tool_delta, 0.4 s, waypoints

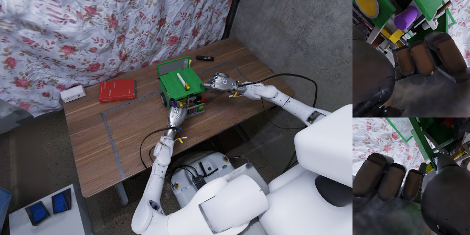R 142 738 635, -71 50 49, 55 83 -5, 18, tips -60 -148 230, -60 -176 229, -25 -142 141, -5 -144 132, 11 -151 128. L 35 852 558, 3 64 77, -2 -77 64, 43, tips -74 138 217, -75 193 221, -35 149 126, -22 154 116, -3 163 109. Camera 963, 0 86 51, 100 0 0

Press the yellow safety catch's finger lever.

R500500500500500500499l500500500 L510495501500500500502i500499500
